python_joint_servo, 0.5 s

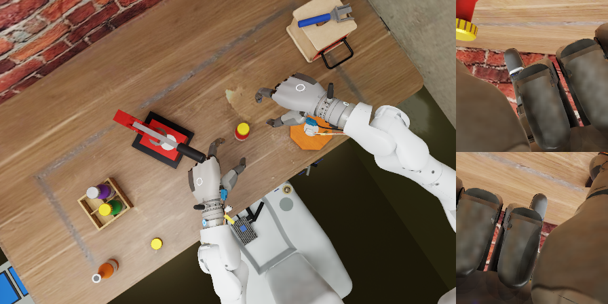R joints -61 -51 1 -130 -26 -19 44, 529 -189 208, 12 28 -95, -99 14 -8, 47, tips -70 -133 233, -67 -191 234, -33 -144 134, -12 -146 130, 7 -153 122. L joints 65 9 27 -126 63 23 -29, 489 -54 144, 15 -63 -77, 97 24 -1, 64, tips -63 127 220, -63 203 221, -24 149 122, -4 151 119, 16 156 110. Camera 450 -7 979, 6 -5 -100, -55 -83 1
right.servo_j([-1.057, -0.886, 0.022, -2.268, -0.457, -0.327, 0.765])
right.gripper.move(0.047)
right.move_thumb(-0.070, -0.133, 0.233)
right.move_index(-0.067, -0.191, 0.234)
right.move_middle(-0.033, -0.144, 0.134)
right.move_ring(-0.012, -0.146, 0.130)
right.move_little(0.007, -0.153, 0.122)
left.servo_j([1.143, 0.157, 0.466, -2.206, 1.100, 0.403, -0.505])
left.gripper.move(0.064)
left.move_thumb(-0.063, 0.127, 0.220)
left.move_index(-0.063, 0.203, 0.221)
left.move_middle(-0.024, 0.149, 0.122)
left.move_ring(-0.004, 0.151, 0.119)
left.move_little(0.016, 0.156, 0.110)

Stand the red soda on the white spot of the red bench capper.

right.servo_j([-1.057, -0.886, 0.023, -2.269, -0.457, -0.328, 0.764])
right.gripper.move(0.050)
right.move_index(-0.067, -0.190, 0.234)
left.servo_j([1.092, 0.165, 0.483, -2.164, 1.059, 0.373, -0.512])
left.gripper.move(0.067)
left.move_index(-0.062, 0.203, 0.221)
